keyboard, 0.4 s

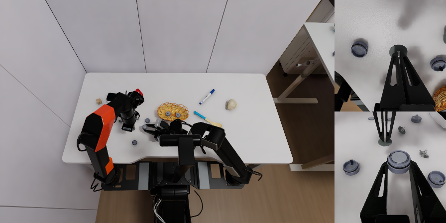R -106 883 397, -95 16 27, 27 0 96, 26. L -176 878 398, 0 100 -2, 21 2 98, 3. Camera 937, 1 87 49, 100 -1 0

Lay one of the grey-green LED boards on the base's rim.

R> x25 L> d50 r30 e13 x3
